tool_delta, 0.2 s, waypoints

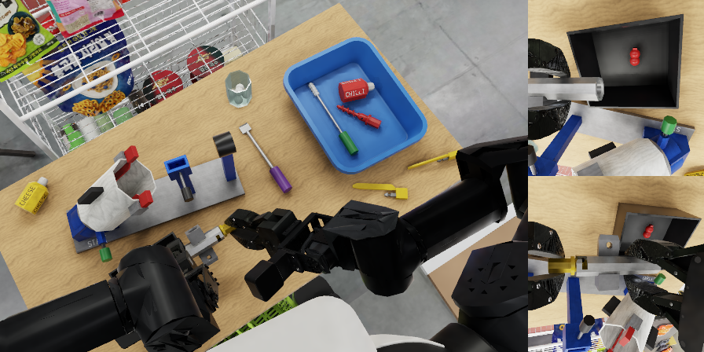R -62 959 241, -68 67 29, -39 -68 63, 19. L -151 960 186, -14 86 48, -47 -49 73, 28. Camera 1077, 0 94 34, 100 0 0

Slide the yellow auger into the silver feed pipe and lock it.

R503500501500500500481 L500500500500500500472
